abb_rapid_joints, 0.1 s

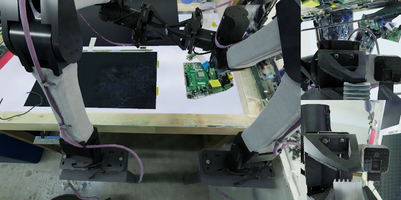R joints 9 103 40 62 -60 79, 377 -16 200, 37 93 -1, 17 -7 -98, 21. L joints -8 114 91 -55 68 -94, 376 8 199, -6 -93 -36, 98 -12 14, 47. Camera -77 18 549, 49 5 -87, 4 -100 -4
T_ROB_R: MoveAbsJ [8.9,102.9,40.2,62.0,-59.7,78.8], vmax, fine, tool0;
T_ROB_R: g_MoveTo 20.8;
T_ROB_L: MoveAbsJ [-8.1,113.8,90.5,-55.2,68.3,-93.5], vmax, fine, tool0;
T_ROB_L: g_MoveTo 47.4;

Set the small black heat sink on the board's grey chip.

T_ROB_R: g_MoveTo 0.0;
T_ROB_L: MoveAbsJ [-8.7,112.6,89.4,-51.7,67.5,-95.8], vmax, fine, tool0;
T_ROB_L: g_MoveTo 46.1;
